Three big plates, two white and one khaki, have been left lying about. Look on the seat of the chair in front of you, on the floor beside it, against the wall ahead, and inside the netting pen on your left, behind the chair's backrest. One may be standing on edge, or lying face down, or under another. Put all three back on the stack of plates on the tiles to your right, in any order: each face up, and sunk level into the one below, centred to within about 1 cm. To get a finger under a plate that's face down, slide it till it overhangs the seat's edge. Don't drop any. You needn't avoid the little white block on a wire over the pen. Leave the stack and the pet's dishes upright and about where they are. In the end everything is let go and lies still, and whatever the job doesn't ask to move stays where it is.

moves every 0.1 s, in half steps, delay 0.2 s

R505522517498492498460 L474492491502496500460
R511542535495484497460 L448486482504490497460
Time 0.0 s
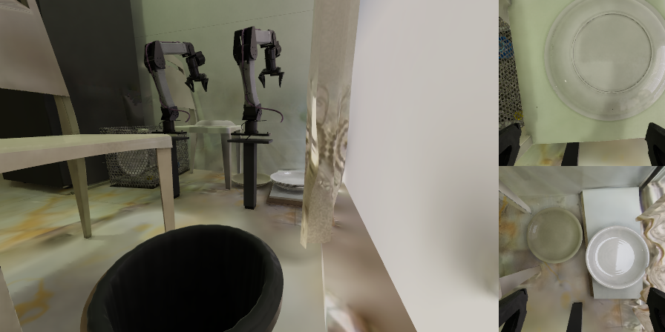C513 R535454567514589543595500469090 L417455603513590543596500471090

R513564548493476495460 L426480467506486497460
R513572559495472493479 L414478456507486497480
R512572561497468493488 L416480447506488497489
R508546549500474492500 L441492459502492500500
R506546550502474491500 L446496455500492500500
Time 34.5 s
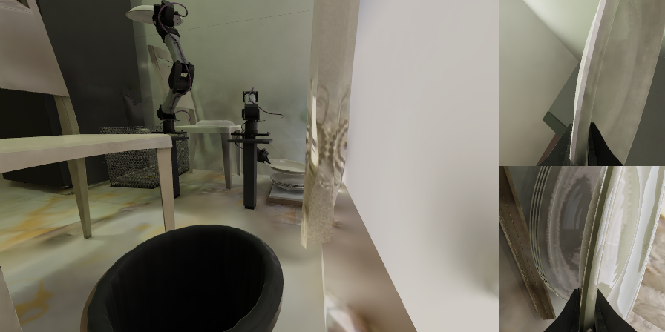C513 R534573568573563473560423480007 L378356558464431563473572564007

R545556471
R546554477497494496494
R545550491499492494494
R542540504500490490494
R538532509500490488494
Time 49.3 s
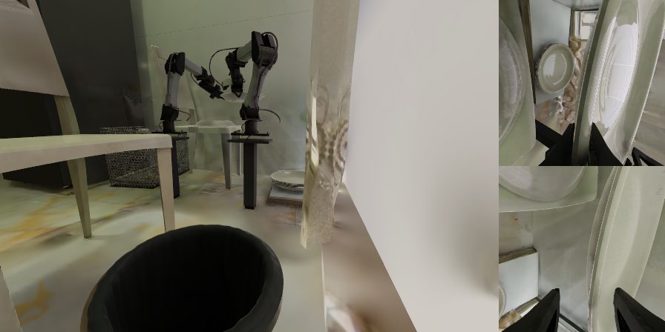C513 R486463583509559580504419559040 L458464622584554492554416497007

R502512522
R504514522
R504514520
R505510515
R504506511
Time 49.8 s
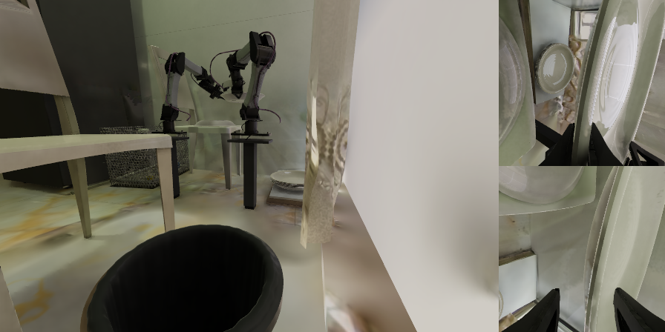C513 R485464586508558581504419558040 L458464622584554492554416497007

R503504507500500500460
R503506507500500500460
R503506506500500500482
R505510503498498498493
R505510503498500498493
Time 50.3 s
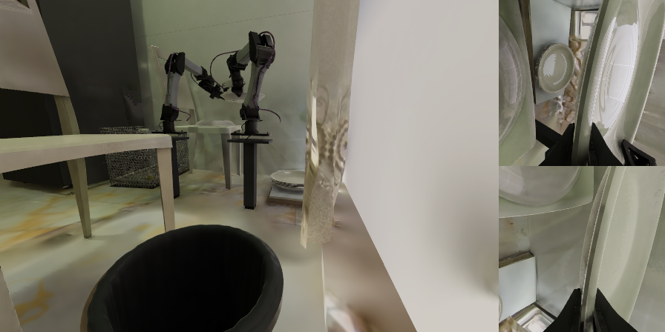C513 R485464587508558581505418557007 L458465622583555492555416497007

R502508502500500498493
R502508500
R502508500
R502506500 L499498496
R504504497 L499498496
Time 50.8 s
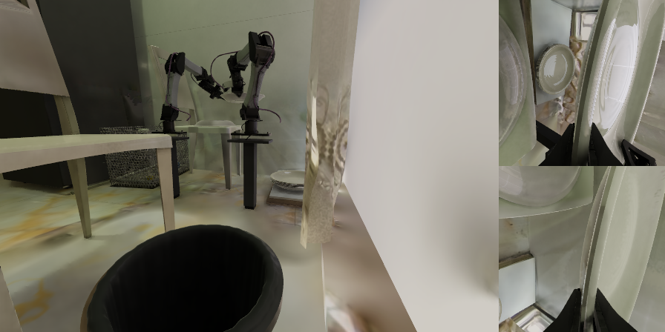C513 R486465588507557582505418557007 L458465623583555493555416497007

R504504497 L499498496
R504504497 L499498496
R504504497 L499498496
R504504497 L499498496
R504504497 L499498496
R504504497 L499498496
R504504497 L499498496
R504504497 L499498496
R504504497 L499498496
R504504497 L499498496498502500528
R504504497 L499498496498502500528
L500500498500500500522
R502492502 L499504506
R503490504 L500504508
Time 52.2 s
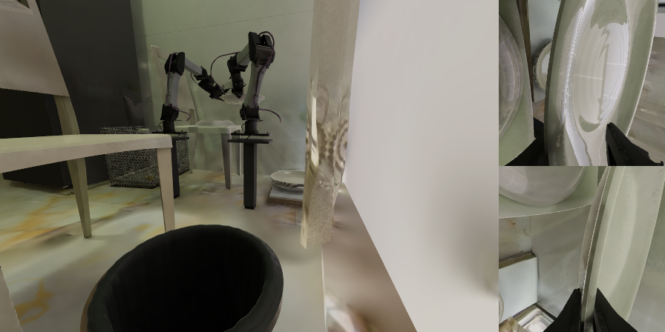C513 R486466587507559581505419558007 L458464621584554491554416498034

R502490502 L498504509
R500490502 L500504508
R502490502 L500504508
R503492504 L499504506
R503490504 L478490510
R500492502 L457478510
R518502509502508500493 L435464511
R533512514504516499493 L419450512
R534514516504516501493 L432456505
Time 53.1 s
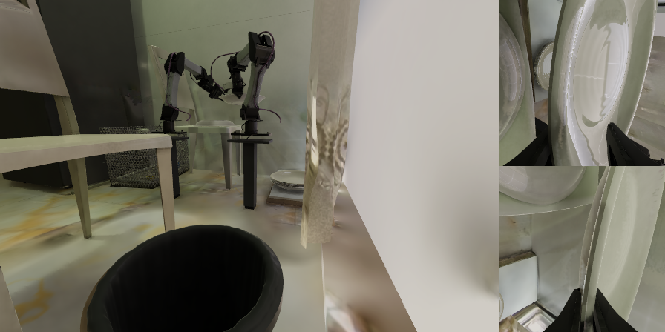C513 R486466587508559580504419559007 L455463622584554492554416497034

R545518522511524506493 L438502496495502517500
R550500535525530511493 L443550489488502533500
R550484545535532514493 L444570493485500540500
R555480550542538514493 L437584502487496547465
R557478552544540516493 L434594507490494553465
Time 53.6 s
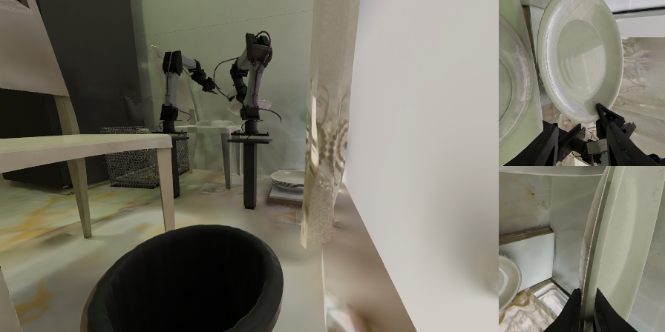C513 R497479584523568570503428569007 L444452624584554497554416489034

R551474551546538517493 L438594508488494551484
R556476546546542516493 L434596509488496553500
R559480543547544513493 L430596508489496557500
R551476541547540513493 L434592507488496553500
R558482536547542511493 L430592508488496555500
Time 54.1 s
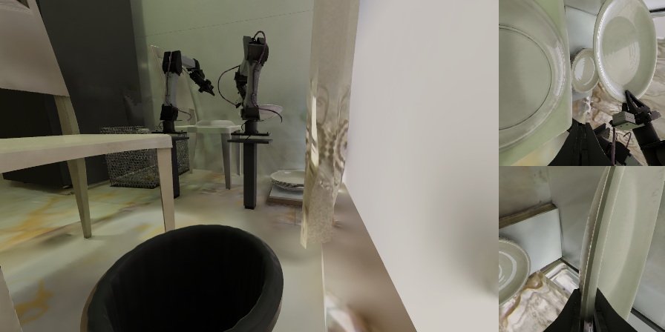C513 R509487585539566564515427566007 L437459624571570500570429487000

R561486531547546509493 L424596507489496557500
R551480533547540509493 L429590504488496553500
R556486528546544507493 L425594502486496556500
R560492523546548505493 L418598500485496560500
R550484525546542505493 L428588498484496554500
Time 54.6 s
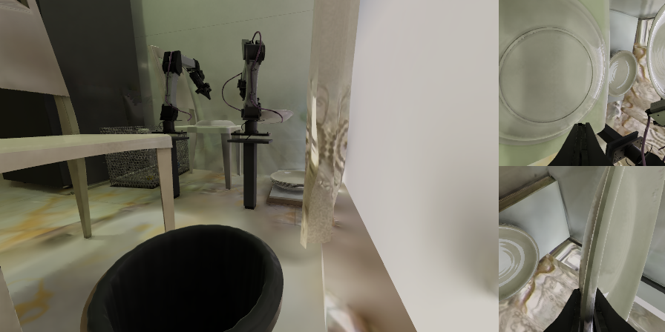C513 R521495583554564555527425560007 L429465626554584505583447484000

R551494519544546504493 L424590496484498556500
R552502514543550502493 L420592497486498562500
R543494520543542502493 L430586495484498554500
R538510515541544500493 L428584498484498554500
R534522516541546500493 L429584500486500556500
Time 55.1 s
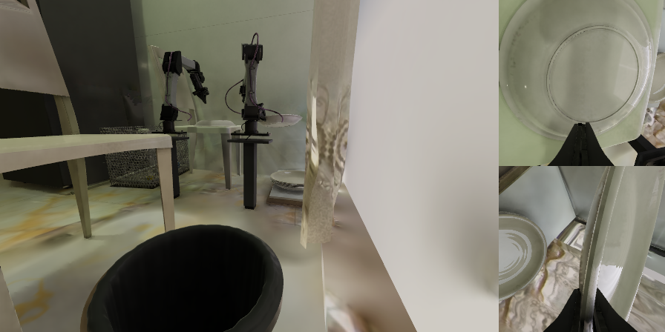C513 R529503581565562543538423551007 L420473627533594508594468485000

R528522519541544500493 L433582499484500554500
R522532518537546503493 L435584499484500554500
R516532521539546503493 L433584501484500554500
R516536528539548501493 L433586501484498556500
R512544530539548501493 L433592501483498558500
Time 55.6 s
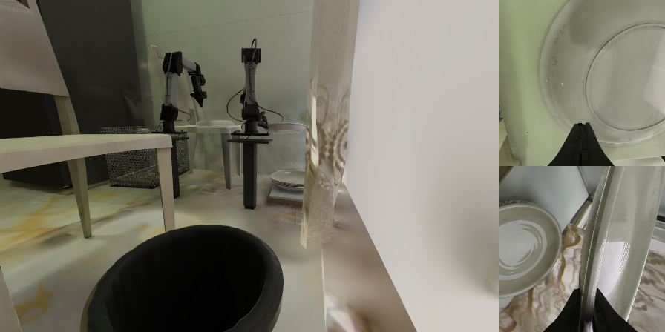C513 R532516578572563529548424544007 L412478628514598511598488485000

R509548527538548499493 L433592501483500558500
R507550523536546497493 L433592499483500558500
R503554518533546500493 L440584495484498552500
R501556514531544500493 L447574492484498546500
R498558513529544502493 L453566491483498540500
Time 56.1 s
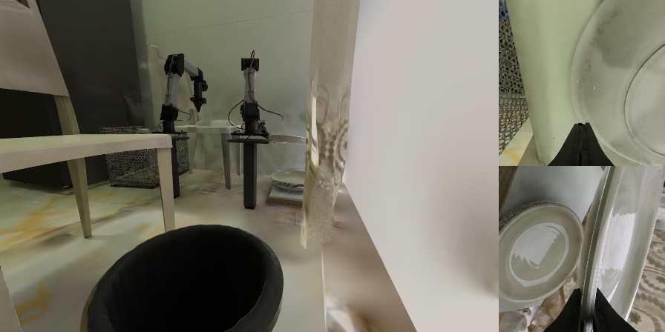C513 R533532580575565514560425528007 L405488630493599510598509484000

R497564505525544503493 L459556488482498534500
R495570495522544506493 L463550487481496530500
R492570489520540506493 L466546482483496526500
R497572472515542503493 L468544482482498524500
R502572459510542498493 L470544479480498524500
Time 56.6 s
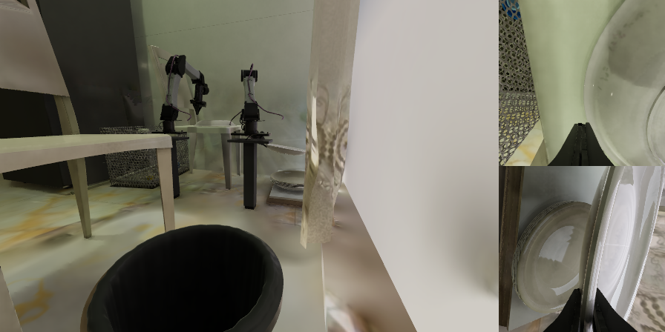C513 R532547582574567502567426507007 L403491632484598511597518484000

R505568452507542495493 L470540479480498524500
R506544458505532495493 L474536481484498521500
R508530456502528491493 L478524482487496517500
R512520457502526489493 L483508487494498509500
R514522457500524488493 L491498496
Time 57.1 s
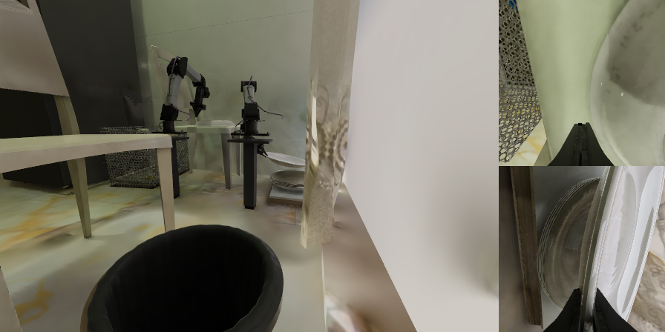C513 R531562578572569491568427493007 L401496631478597507596523483000

R515520450496522489493 L496498499
R515510450494518489493
R516504454494516489493
R514500458494514489493
R514500458493512487493
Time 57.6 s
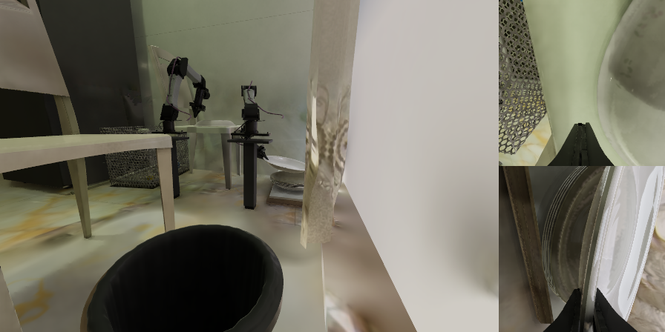C513 R531568574572567484566426485007 L399497629473596504595527482000

R514500457491512487493
R516500454491512487493
R516496456491510487493
R515490460491508487493
R514488465491508487493
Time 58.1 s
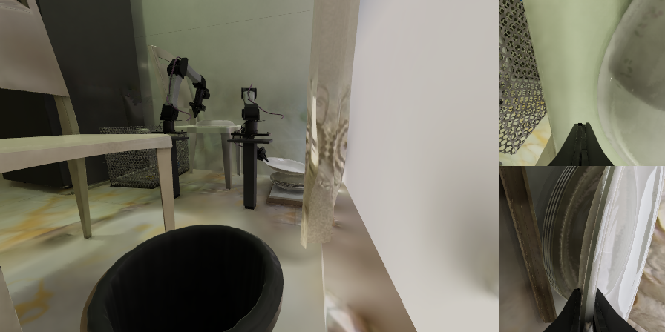C513 R532571572572567481564425482007 L399497629473596504595527482000

R512486467492506489493
R512486467490506490493
R514484465490504490493
R512486467490504490493
R511488473492502489493
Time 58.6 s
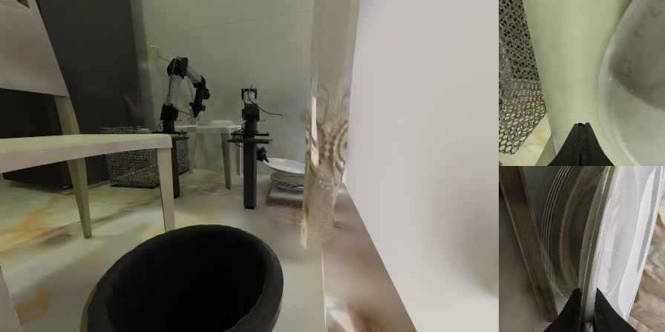C513 R532571571572566479563425481007 L399497629474596504595527482000

R509490484495500493493
R505494493
R502496498
hold
R499500504
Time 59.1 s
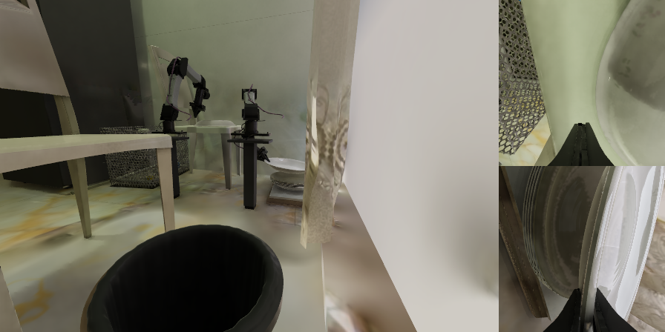C513 R534570566575562476560422483007 L400497629474597503595526482000

R499500504
R499500504
R499500504
R499500504
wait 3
R510518500 L492528502
R524534497502498502493 L483556505
R526538495 L480562504
R533552490502496502493 L479558508
R535560491502492500493 L482554514
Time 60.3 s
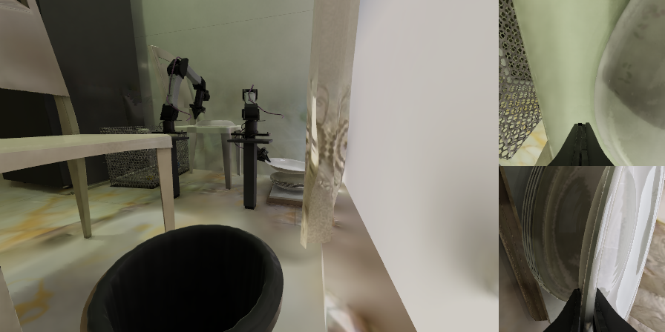C513 R535570567574562476560422483007 L399500629474597504595526482000

R540562496504492497493 L483552509
R543558500505494495493 L481548506
R536548505505494495493 L485540507
R531540512507496493493 L489532504
R522530520509496492493 L492528502
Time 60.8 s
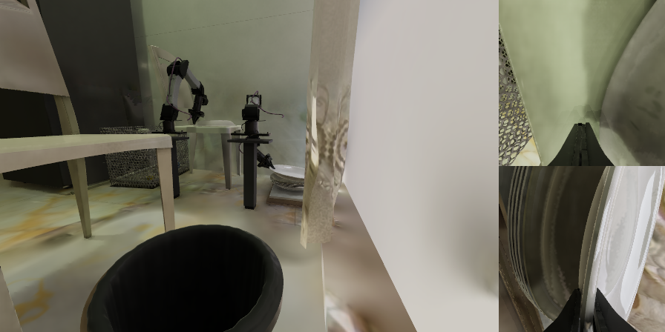C513 R542581561574563475561422485007 L396509630475597505595526483000

R514524520509496492493 L491524498
R507518517509498496493 L491520498
R504516511508498498493 L491518496
R506508509508500500514 L491518494494498503500
R508502509508500500513 L491518494494498503500
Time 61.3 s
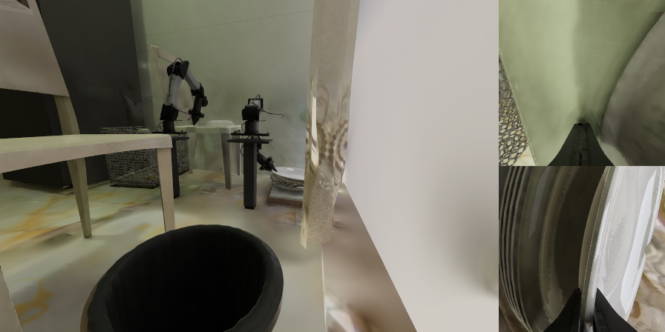C513 R545585562576560477559420487007 L396511631475597506595526483000

R509498506511500516527 L491516494494498503500
R508496511519502535516 L491516494494498503500
R505498517526504550515 L491516494494498503500
R499506539534504559507 L491516494494498503500
R486520554539502564500 L493514493494498503500
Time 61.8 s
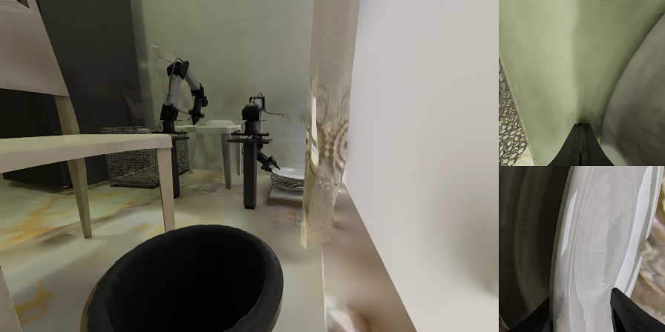C513 R547583559576560475560421490035 L396511631475597506595526483000

R475526558540500568500 L491516494494498503500
R464526558540498570500 L491516494494498503500
R459524561542498569500 L491516494494498503500
R454518566539496554500 L491514494494498503500
R447514572534496540500 L491514494494498503500
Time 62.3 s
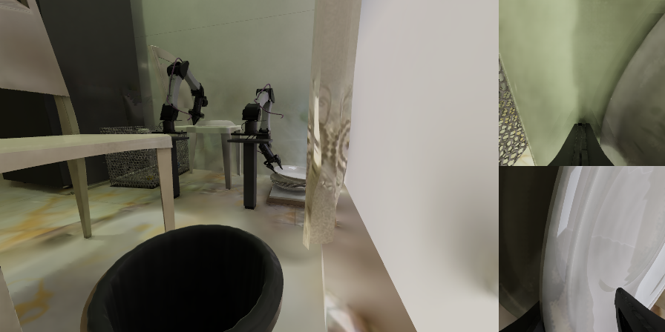C513 R548582556551583477581444480042 L396511631475597506595526483000

R443508574532496528500 L491516494494498503500
R441504575529496523500 L491516494494498503500
R442494570526500519500 L491514494494498503500
R445486564526502517500 L491514494494498503500
R448486557524504520500 L493516493494498503500
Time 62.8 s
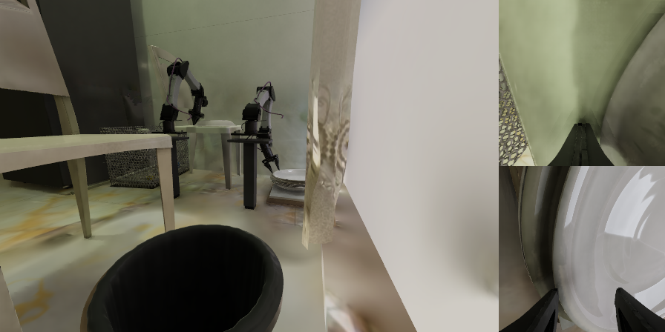C513 R543582559541589482587456479042 L396511631475597506595526483000

R451490550522504520500 L493514493494498503500
R454494546520504520500 L491516494494498503500
R454498544520504520500 L491514494494498503500
R454498544520502520500 L491516494494498503500
R454496546520502520500 L493516493494498503500
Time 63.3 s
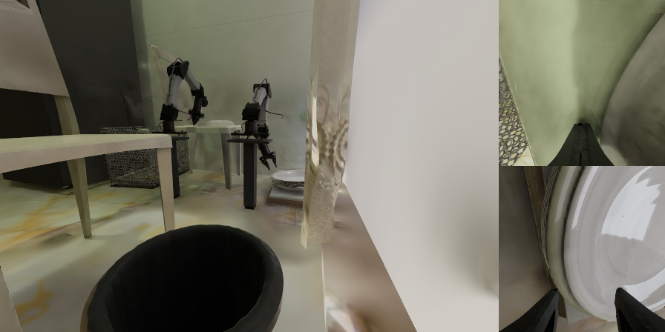C513 R539578562542589484587456478042 L396511631475597506595526483000

R456496545520502520500 L491514494494498503500
R460500545520502520500 L491514494494498503500
R463506542520502520500 L491516494494498503500
R465510539520502520500 L493514493494498503500
R467510539520502520500 L491516494494498503500
